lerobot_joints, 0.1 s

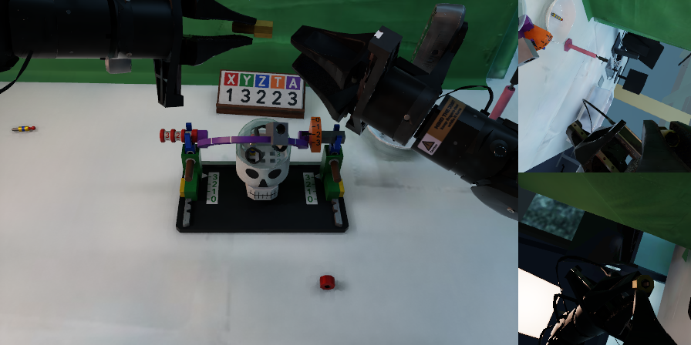R joints 21 96 -52 -41 -59 102, 390 -21 297, 57 81 15, 34 -7 -94, 34. L joints -12 94 -76 -82 48 -15, 410 51 312, 47 -84 -27, 42 -6 91, 11. Camera 17 30 537, 67 -1 -75, 1 -100 3
{"right_j1.pos": 20.5, "right_j2.pos": 95.8, "right_j3.pos": -52.2, "right_j4.pos": -40.7, "right_j5.pos": -58.6, "right_j6.pos": 101.8, "right_grip.pos": 34, "left_j1.pos": -12.1, "left_j2.pos": 94.0, "left_j3.pos": -75.8, "left_j4.pos": -81.8, "left_j5.pos": 47.5, "left_j6.pos": -14.7, "left_grip.pos": 11}

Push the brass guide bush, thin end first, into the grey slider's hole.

{"right_j1.pos": 19.8, "right_j2.pos": 96.2, "right_j3.pos": -51.5, "right_j4.pos": -42.2, "right_j5.pos": -62.7, "right_j6.pos": 104.8, "right_grip.pos": 35, "left_j1.pos": -12.5, "left_j2.pos": 94.1, "left_j3.pos": -75.4, "left_j4.pos": -82.7, "left_j5.pos": 47.6, "left_j6.pos": -14.5, "left_grip.pos": 0}
